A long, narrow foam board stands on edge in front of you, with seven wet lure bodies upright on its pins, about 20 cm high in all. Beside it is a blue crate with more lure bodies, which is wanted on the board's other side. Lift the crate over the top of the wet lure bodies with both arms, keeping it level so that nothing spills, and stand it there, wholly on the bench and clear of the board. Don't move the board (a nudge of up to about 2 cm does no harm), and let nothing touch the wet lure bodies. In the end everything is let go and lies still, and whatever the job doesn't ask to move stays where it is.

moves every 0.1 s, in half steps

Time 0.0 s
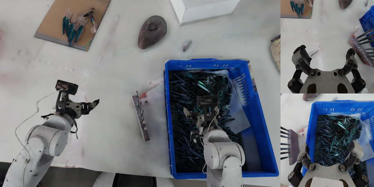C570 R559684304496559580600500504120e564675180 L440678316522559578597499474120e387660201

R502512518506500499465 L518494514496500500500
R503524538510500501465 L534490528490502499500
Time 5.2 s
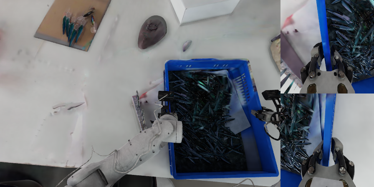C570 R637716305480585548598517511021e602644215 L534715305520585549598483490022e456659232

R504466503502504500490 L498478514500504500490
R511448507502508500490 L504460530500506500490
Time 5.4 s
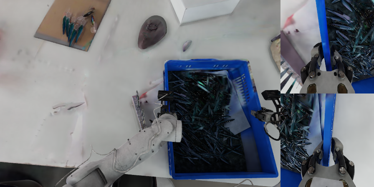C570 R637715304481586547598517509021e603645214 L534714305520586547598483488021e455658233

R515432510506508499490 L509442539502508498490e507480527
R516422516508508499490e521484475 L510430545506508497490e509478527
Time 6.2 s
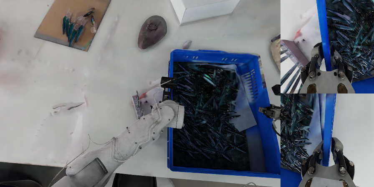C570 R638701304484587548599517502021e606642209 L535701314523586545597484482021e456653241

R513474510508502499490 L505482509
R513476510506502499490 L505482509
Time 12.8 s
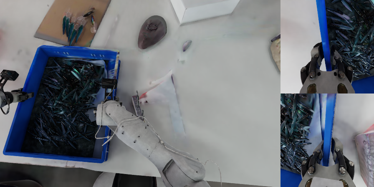C570 R461715320486585550599516501020e531654239 L359715331525586545596482480022e371630234

R501500510 L491500507
R501496508502502502527 L493498505502500500525
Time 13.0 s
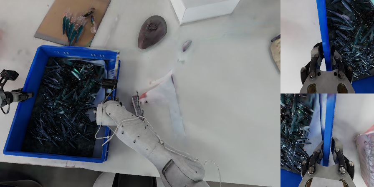C570 R461715320486585550599516501023e531654239 L359715331525585546596482480023e371630235

R503494508502502502527 L493498505502500500525
R503496506500500500521 L494498503502498502520
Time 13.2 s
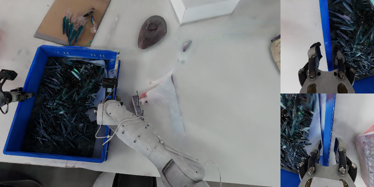C570 R461715321486585551599516500044e531654239 L358715332525585546596483480043e371630235

hold
R498496502
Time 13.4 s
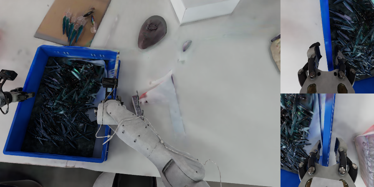C570 R462715321486585551599516500046e531654239 L358715332524585546597483480045e371630235

R498496502
hold
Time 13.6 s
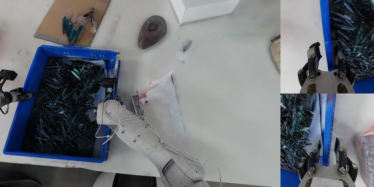C570 R461714321486585551599516500046e531654239 L357715332524585546597483480045e371630235

hold
hold
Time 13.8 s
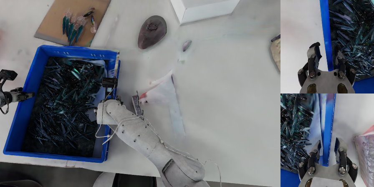C570 R461714321486585551599516500046e531654239 L358715332524585547597483480045e371630235

hold
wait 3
R500478504 L500478504
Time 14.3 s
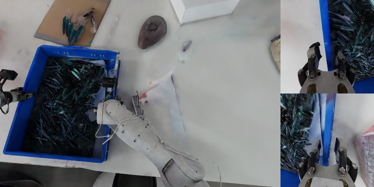C570 R462714321486585550599516500046e531653239 L358715332525585547597483480045e370630234

R501456510 L501456510
R500418520 L498418518
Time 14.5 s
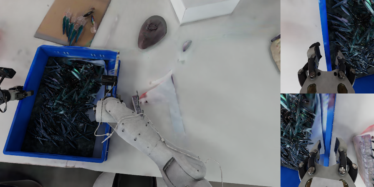C570 R462708322486586549599516500046e532651241 L358709333525585546597483481045e369628234

R501396524 L501394524
R499400526e503470524 L499400526
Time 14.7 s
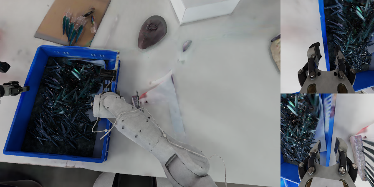C570 R462698324486586550599516500046e533648245 L358699335524585546597483481045e367624233

R503418522e498478514 L500420520
R497460508 L499458510
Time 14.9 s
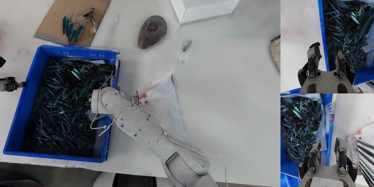C570 R462692326486585550599516500046e533646246 L358692336525585547597483480045e366622233

R497484506 L499484506
hold
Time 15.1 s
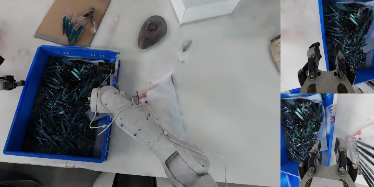C570 R462690326486585551599516501046e532646246 L358691337525585547597483480045e366622233

hold
hold
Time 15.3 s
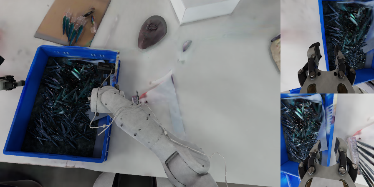C570 R462690326486585551599516501046e532646246 L358691337525585547597483480045e366622233

hold
hold
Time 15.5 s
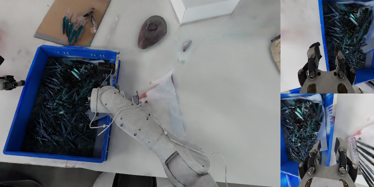C570 R462690326486585551599516501046e532646246 L358691337525585547597483480045e366622233

hold
hold
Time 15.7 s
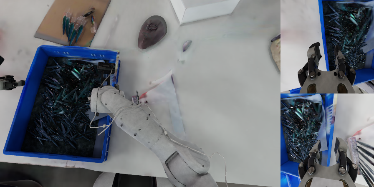C570 R462690326486585551599516501046e532646246 L358691337525585547597483480045e366622233

hold
hold
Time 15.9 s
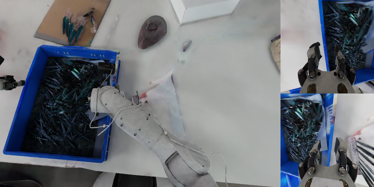C570 R462690326486585551599516501046e532646246 L358691337525585547597483480045e366622233

hold
hold
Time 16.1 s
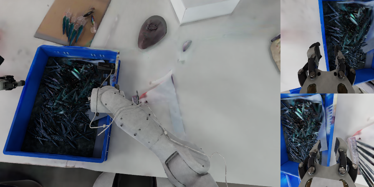C570 R462690326486585551599516501046e532646246 L358691337525585547597483480045e366622233

done
